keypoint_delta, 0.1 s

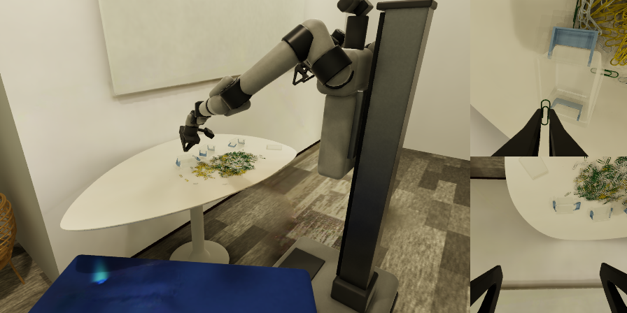R 286 180 1329, -45 82 34, -59 1 -81, 90. L -220 462 1223, -31 92 24, 39 35 -85, 7. Camera 540, 0 38 93, 100 0 0

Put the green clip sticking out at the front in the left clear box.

L501519500498499504502502496
